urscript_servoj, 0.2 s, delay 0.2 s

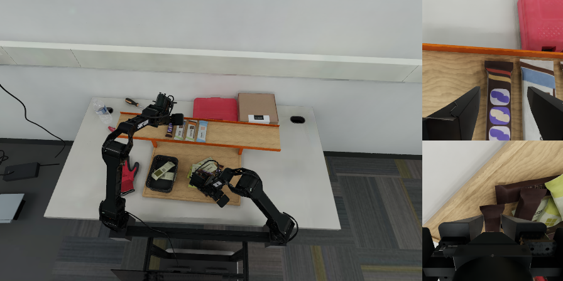R joints 61 133 60 -14 17 104, 209 -57 58, 29 -9 -95, 66 74 13, 29. L joints -15 129 91 -22 -2 -16, 520 203 218, 51 -11 -86, 0 -99 13, 43. Camera -164 -39 1213, 51 1 -86, 7 -100 3
servoj([1.0726, 2.3254, 1.0537, -0.2402, 0.3044, 1.8108]) # right
rq_move(164) # right
servoj([-0.2601, 2.2485, 1.5857, -0.3825, -0.0357, -0.2834]) # left
rq_move(119) # left

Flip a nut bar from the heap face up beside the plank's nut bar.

servoj([1.0744, 2.0800, 0.8321, -0.0076, 0.2573, 1.7804]) # right
rq_move(213) # right
servoj([-0.1684, 2.0637, 1.3635, -0.2204, 0.2111, -0.4477]) # left
rq_move(83) # left
